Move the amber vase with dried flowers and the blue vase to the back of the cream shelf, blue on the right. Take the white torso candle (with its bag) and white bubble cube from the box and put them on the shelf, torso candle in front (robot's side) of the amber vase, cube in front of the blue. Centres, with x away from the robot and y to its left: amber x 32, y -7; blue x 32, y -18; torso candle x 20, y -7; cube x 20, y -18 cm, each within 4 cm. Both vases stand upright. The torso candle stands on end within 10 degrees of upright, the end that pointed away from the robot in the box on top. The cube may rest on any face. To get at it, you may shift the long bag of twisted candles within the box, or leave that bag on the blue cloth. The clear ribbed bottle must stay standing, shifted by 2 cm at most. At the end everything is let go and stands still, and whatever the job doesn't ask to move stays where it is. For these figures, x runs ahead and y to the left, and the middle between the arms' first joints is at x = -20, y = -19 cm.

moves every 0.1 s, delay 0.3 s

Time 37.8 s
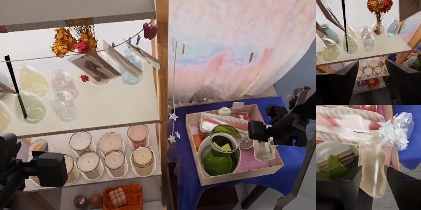C555 R588713357482598512598519495038 L438626314504553584600497497052

R468460481510494494490
R463462483510494496490
R460463485509495497490
R458465487509496499490
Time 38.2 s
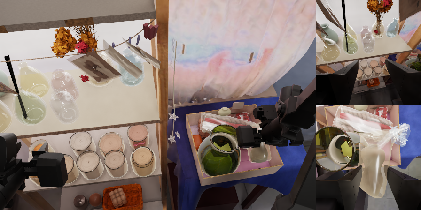C555 R576696348492597524599506508038 L438626314504553584600497497052

R457467487509496500490
R456468487509496502490
R455468488509495502490
R455468486510494503490
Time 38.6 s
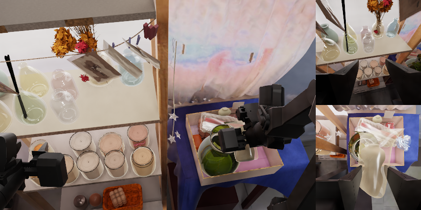C555 R560681343493593536599501516038 L438626314504553584600497497052

R455468485511494504490
R455468484512493505490
R456467484513492505490
R456467483514491505490
